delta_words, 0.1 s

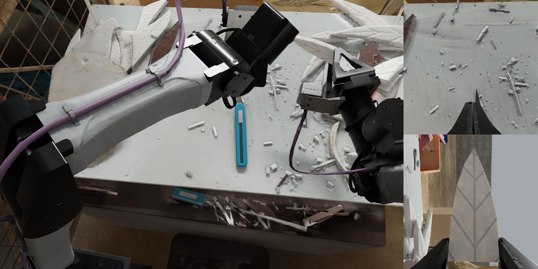R 213 554 368, -19 2 98, -1 -100 2, 39. L 22 543 374, 4 75 66, 99 3 -10, 0. Camera 714, -8 92 38, 100 9 0

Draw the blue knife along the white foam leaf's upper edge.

R right 0 close 7 L down 10 near 12 ccw 1 tipright 1 open 40
